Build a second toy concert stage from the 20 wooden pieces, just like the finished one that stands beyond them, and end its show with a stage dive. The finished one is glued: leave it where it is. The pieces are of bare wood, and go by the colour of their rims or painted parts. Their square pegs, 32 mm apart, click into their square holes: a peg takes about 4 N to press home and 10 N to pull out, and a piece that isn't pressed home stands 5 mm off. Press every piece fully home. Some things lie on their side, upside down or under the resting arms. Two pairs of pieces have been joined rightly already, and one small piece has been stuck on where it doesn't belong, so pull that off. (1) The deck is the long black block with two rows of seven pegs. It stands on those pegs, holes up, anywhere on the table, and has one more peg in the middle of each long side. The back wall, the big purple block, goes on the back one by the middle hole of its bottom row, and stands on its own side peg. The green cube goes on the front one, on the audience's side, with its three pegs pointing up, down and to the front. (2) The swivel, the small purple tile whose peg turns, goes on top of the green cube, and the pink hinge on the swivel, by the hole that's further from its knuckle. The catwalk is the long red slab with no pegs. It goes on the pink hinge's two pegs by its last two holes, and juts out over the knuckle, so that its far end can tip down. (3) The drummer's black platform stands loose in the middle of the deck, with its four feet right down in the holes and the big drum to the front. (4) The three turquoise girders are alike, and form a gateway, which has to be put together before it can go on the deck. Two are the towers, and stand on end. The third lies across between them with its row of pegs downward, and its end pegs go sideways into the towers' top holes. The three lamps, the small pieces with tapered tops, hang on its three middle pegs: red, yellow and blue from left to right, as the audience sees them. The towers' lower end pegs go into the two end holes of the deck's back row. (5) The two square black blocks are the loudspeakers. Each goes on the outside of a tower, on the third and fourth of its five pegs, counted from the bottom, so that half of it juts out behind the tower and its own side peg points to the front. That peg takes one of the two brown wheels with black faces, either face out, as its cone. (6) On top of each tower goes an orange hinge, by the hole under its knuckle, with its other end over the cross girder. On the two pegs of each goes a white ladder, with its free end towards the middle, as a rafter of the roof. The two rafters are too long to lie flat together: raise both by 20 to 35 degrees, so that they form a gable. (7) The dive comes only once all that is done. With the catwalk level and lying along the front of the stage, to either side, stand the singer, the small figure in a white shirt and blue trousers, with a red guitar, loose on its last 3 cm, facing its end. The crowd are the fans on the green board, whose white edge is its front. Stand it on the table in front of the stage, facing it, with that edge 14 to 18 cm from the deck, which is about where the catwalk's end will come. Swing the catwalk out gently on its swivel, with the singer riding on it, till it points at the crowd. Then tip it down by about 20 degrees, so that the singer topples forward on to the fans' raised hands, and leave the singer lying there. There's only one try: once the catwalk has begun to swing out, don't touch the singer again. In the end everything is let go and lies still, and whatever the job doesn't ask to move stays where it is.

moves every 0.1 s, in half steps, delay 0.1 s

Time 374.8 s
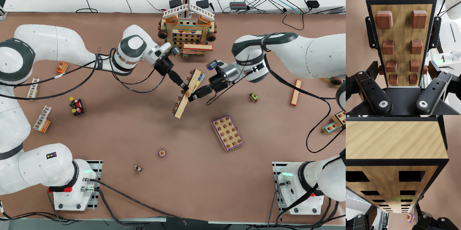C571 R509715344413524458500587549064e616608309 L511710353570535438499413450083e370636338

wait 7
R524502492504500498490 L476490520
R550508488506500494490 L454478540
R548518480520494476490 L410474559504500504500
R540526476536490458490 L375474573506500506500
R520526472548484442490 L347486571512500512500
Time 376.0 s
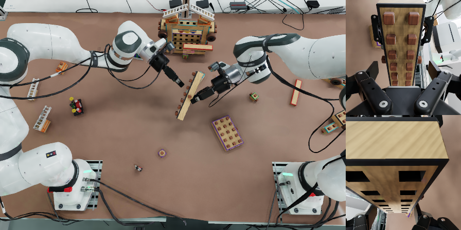C571 R514718342416533457506584554064e617605305 L502707359571534438499413451083e365634336

R502520466553480434490 L331500563516502516500
R492518466553476432490 L326514553518502522500
R490520470553474432490 L324524543520504524500
R494528482549472432490 L324530539522504526500
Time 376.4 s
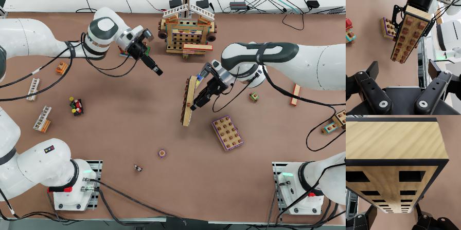C571 R515722336441571462523561576064e616600294 L476704370570541441504416446083e355627329

R496534492545470434490 L322530537522504528500
R492536504541470434490 L322530539522504530500
R488538514537468434490 L322528541524504532500
R482544518533466432490 L322526543524504532500
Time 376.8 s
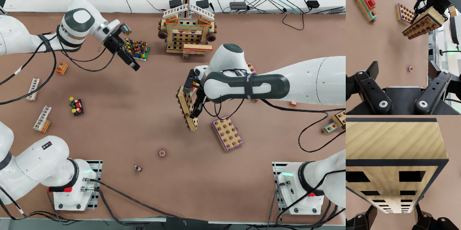C571 R516725331473592472526535590064e612599288 L453705376566551445511421439083e350620321

R478552518529466430490 L320524545524504532500
R474562522525464428490 L318520549524504532500
R470568522523464426490 L318518553524504532500
R470574526519466424490 L318514555524504532500
